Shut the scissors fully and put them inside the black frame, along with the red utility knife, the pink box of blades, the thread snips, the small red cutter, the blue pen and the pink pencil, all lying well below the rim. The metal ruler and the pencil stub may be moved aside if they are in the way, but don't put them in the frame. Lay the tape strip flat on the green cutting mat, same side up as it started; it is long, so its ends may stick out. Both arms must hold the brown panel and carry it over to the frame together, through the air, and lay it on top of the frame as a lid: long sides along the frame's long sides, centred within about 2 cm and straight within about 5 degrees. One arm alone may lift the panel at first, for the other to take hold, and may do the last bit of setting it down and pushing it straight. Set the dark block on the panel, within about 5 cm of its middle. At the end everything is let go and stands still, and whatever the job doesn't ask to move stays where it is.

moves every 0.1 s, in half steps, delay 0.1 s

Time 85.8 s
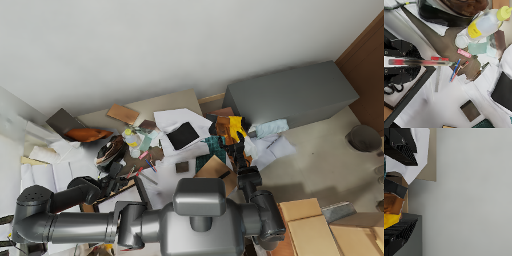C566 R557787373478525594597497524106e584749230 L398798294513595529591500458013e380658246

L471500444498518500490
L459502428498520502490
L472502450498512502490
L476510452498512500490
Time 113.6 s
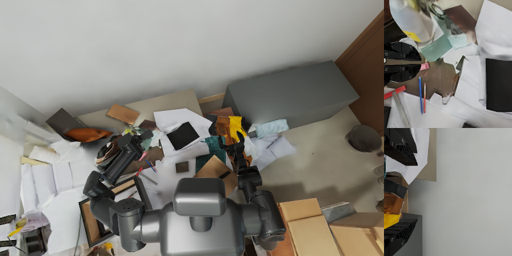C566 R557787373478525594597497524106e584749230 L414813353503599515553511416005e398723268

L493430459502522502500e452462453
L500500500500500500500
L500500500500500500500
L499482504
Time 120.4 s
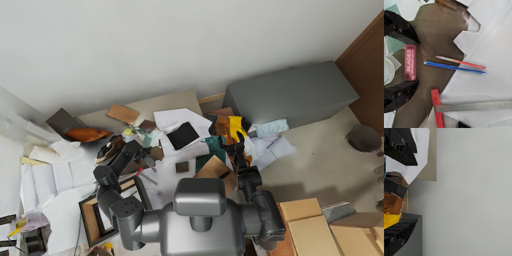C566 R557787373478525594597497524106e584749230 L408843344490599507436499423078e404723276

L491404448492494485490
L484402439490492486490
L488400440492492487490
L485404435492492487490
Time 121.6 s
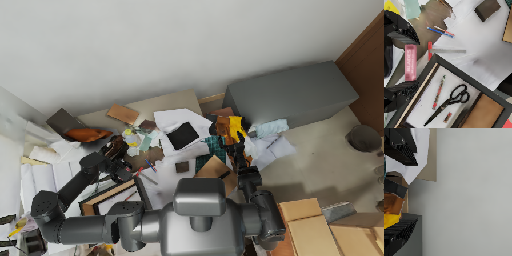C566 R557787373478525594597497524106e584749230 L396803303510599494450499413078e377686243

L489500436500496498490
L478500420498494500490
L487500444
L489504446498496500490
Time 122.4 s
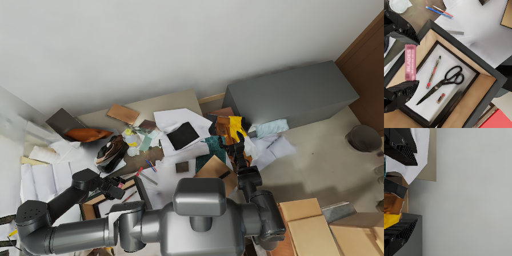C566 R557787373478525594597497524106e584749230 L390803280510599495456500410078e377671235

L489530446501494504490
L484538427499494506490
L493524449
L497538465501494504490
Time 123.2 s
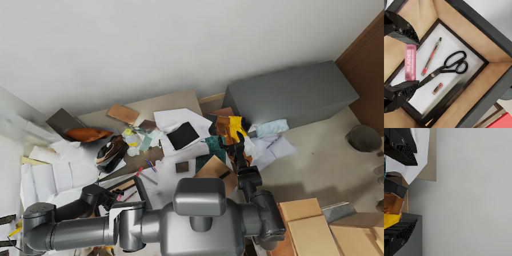C566 R557787373478525594597497524106e584749230 L386820267501600499463500407078e377678236

L501562496503494510490
L509572493503494508490
L503552492503496506490
L503542494501498506490
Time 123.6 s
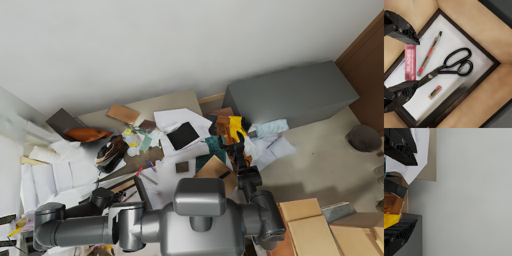C566 R557787373478525594597497524106e584749230 L386832267494600502466500406078e377688238

L501540496501498506490
L503538494501498504490
L501530494501498504490
L501524496
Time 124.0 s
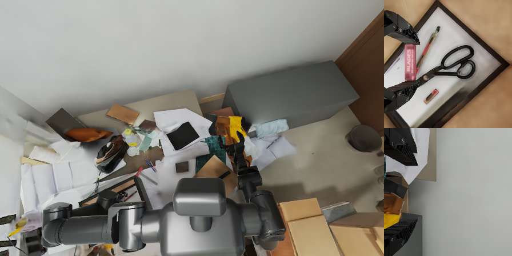C566 R557787373478525594597497524106e584749230 L386838267490599503468500405078e378694238

L503520496502498502490
L501518496
L503514496
L500512498500498502490
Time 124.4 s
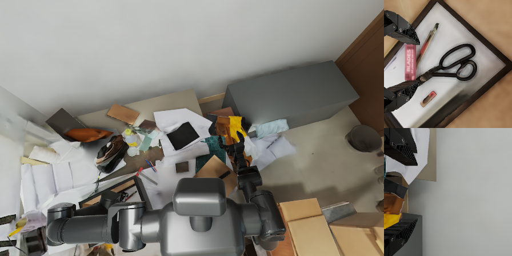C566 R557787373478525594597497524106e584749230 L386842267489599504469500405078e379698239

L500512498
L503512496
L501510494500500502490
L503508496500500502515
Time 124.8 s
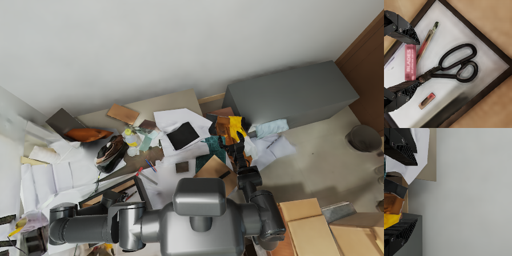C566 R557787373478525594597497524106e584749230 L385844267487599505470500405078e380700239

L505504495500500500515
L501502496500500500513
L501500496500500500506
hold
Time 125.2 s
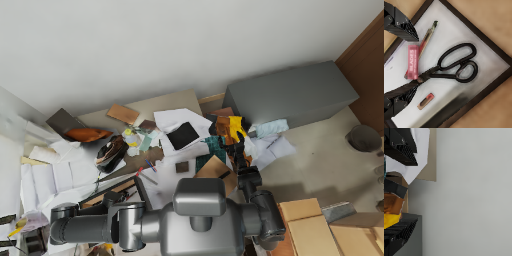C566 R557787373478525594597497524106e584749230 L386844267487599505470500405092e380700239

hold
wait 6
L500452500
L500406500
L498382502
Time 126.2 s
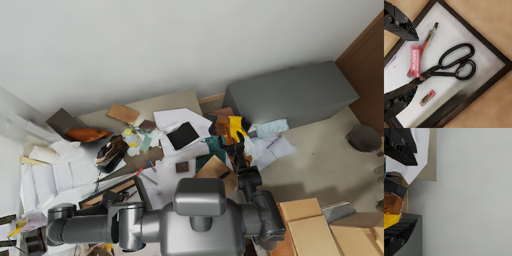C566 R557787373478525594597497524106e584749230 L385835265486599504470500405092e379692238

L505380507
L504384519502502500500
L504386531
L505418553504504501484
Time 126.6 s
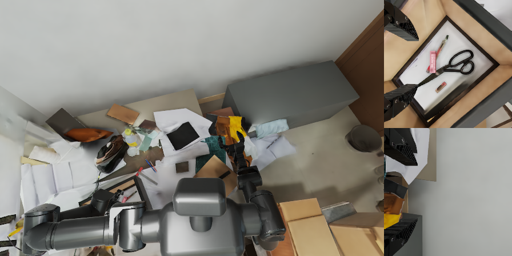C566 R557787373478525594597497524106e584749230 L386812267486599504469500405092e377674235

L505448569506504503484
L506464573504504503487
L503476551504502501495e500492512
L503488555504502501485e498506514
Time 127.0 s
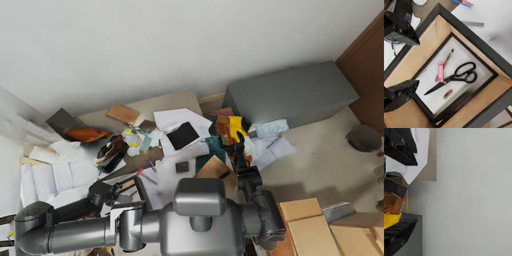C566 R557787373478525594597497524106e584749230 L387804280485599508467502406076e378668235

L502494561502504502486
L503494581506504503489
L500494559
L502498559504502501485
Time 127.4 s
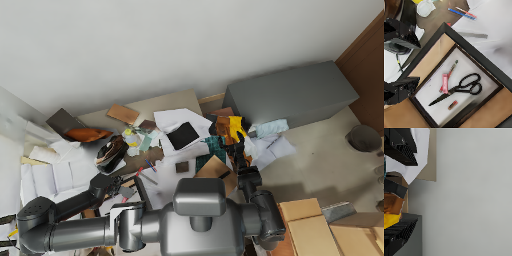C566 R557787373478525594597497524106e584749230 L387803291484598509465503406063e377672238

L501500569502504502486
L503498585504504503489
L502496559504502501495
L500496559504502501485
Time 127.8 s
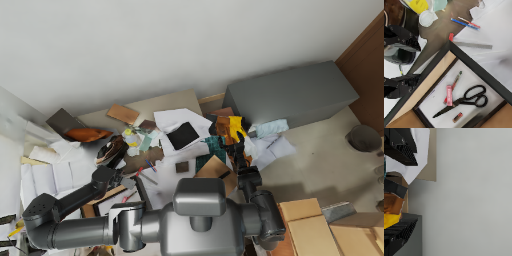C566 R557787373478525594597497524106e584749230 L388803303483598511463504407049e377680240

L499498566504502503485
L503498583506502501489
L502498559
L500496559504502503485
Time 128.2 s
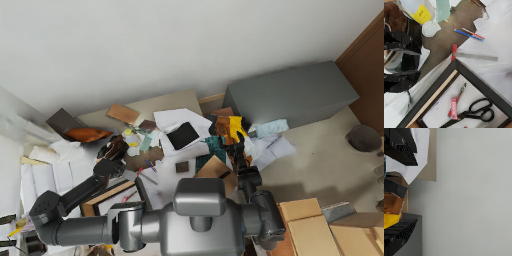C566 R557787373478525594597497524106e584749230 L388803315483598513462505408035e377688243

L501498569504502503486
L505500583506502501489
L498498558
L501504555504502503487
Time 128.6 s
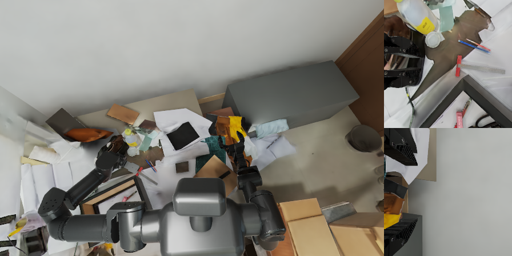C566 R557787373478525594597497524106e584749230 L389803327482597515460507409022e379697248

L499512564503504505488
L506516577504504503491
L499510554e519546523
L500522546504502501500e521546521
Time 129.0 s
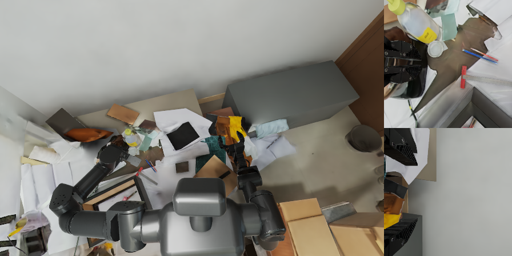C566 R557787373478525594597497524106e584749230 L389806339480596518457507410010e383706253

L498540548506504503500
L503552553506504503500
L501532536
L501540524502502500491
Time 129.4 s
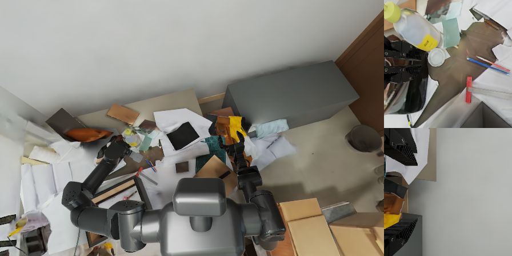C566 R557787373478525594597497524106e584749230 L389814347479595521454509411009e388715259

L498556526504504503491
L503568523502504502500
L502548516502502502500
L498538514502502502500
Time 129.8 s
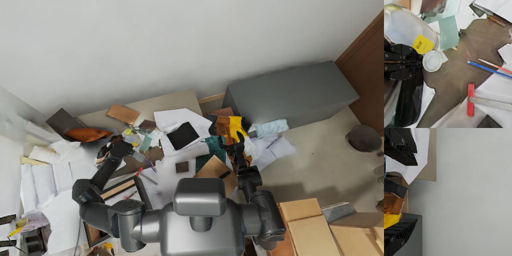C566 R557787373478525594597497524106e584749230 L389825352478595524452511413000e394720263

L498536512502502502500
L503536510502502502500
L501528508
L501522506502502500500
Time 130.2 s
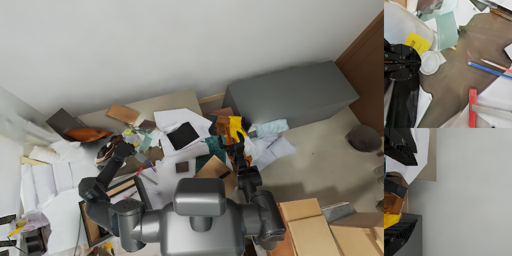C566 R557787373478525594597497524106e584749230 L389831354477594526450512414000e397724266

L499518506
L501516504
L501512506
L501510506
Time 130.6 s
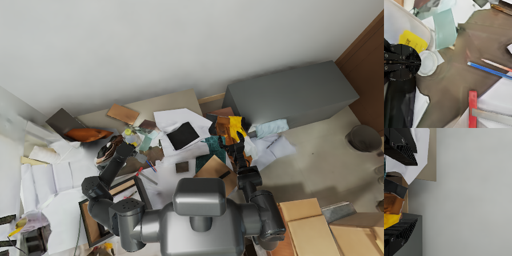C566 R557787373478525594597497524106e584749230 L389834355477594527450512414000e399725268

L501508504500502502500
L501510504
L501510504
L501506504
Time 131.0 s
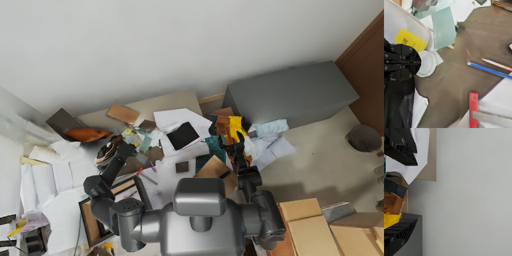C566 R557787373478525594597497524106e584749230 L389836355477593527449512415000e401726269

hold
hold
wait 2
L502504500
L500508500
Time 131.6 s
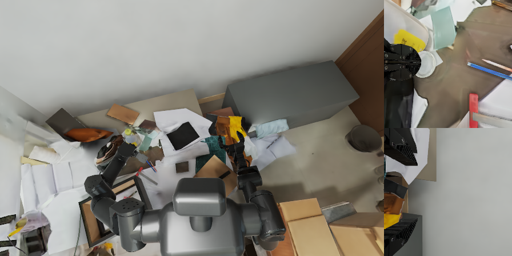C566 R557787373478525594597497524106e584749230 L389837356477593527449512415000e402727270

L500510500
L500508500
L500508500
L500510500
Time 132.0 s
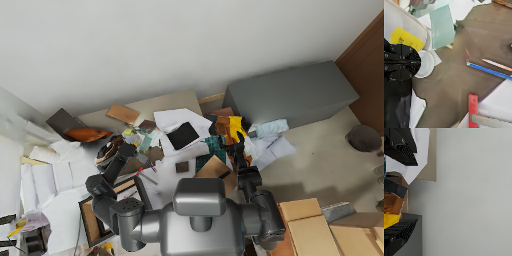C566 R557787373478525594597497524106e584749230 L389839356477593527449512415000e403727270

L500510500
L500510500
L500510500
L500510500
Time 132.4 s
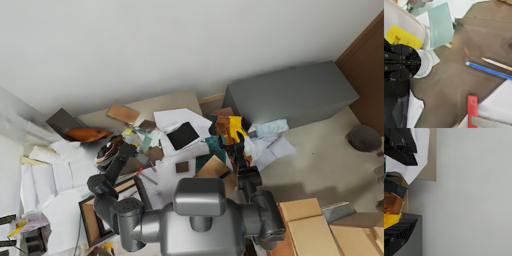C566 R557787373478525594597497524106e584749230 L389841356477593527449512415000e404728271

L500510500
L500508500
L500508500
L500510500
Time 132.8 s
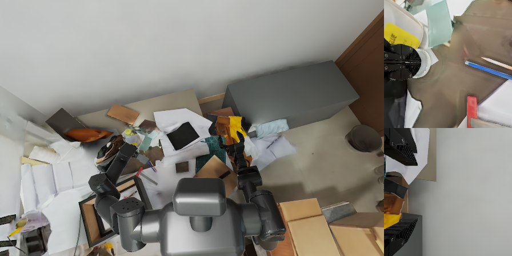C566 R557787373478525594597497524106e584749230 L389842356477593527449512415000e405729272

L500510500
L500508500
L502504498
L507502495
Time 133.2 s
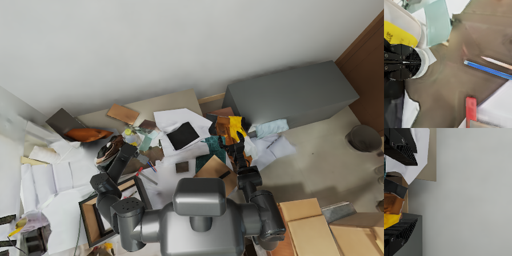C566 R557787373478525594597497524106e584749230 L389844356477593527449512415000e406729273

L509502493
L507500493
L505498493
L503498494
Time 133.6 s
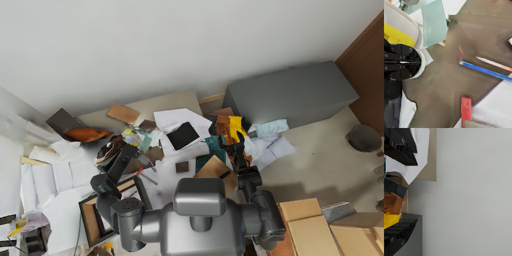C566 R557787373478525594597497524106e584749230 L392844355477593527449512415000e406730272

L503500494
L505500495
L507500493
L507500493
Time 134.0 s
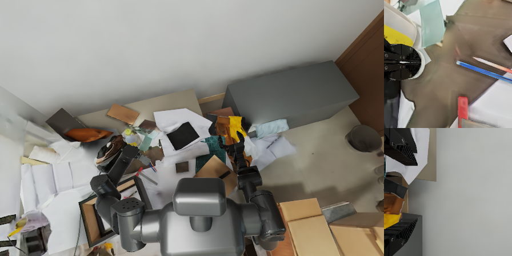C566 R557787373478525594597497524106e584749230 L393844354477593527449512415000e406730271

L507498493
L507498493
L503500496
L503500496
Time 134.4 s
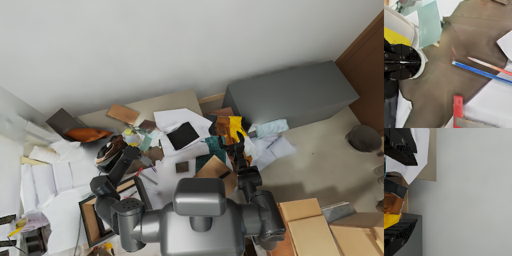C566 R557787373478525594597497524106e584749230 L395844353477593527449512415000e405730269

L505498495
L509500493
L507500493
L505500493
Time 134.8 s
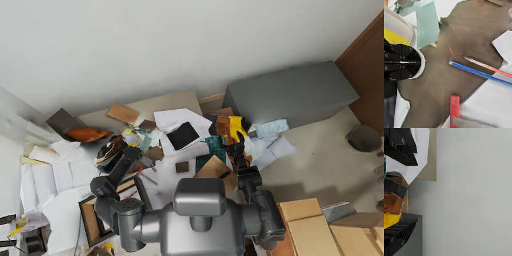C566 R557787373478525594597497524106e584749230 L396844352477593527449512415000e405730269

L505498493
L503498496
hold
hold
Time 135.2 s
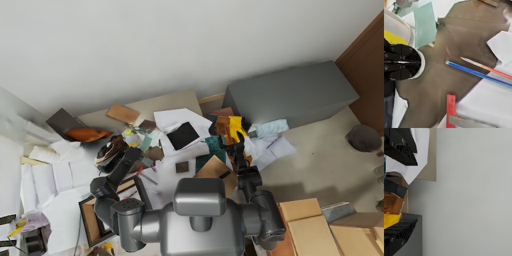C566 R557787373478525594597497524106e584749230 L397844351477593527449512415000e404730267

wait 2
L498480500
L498464502
L511462493498506498514
L528470484493514495507
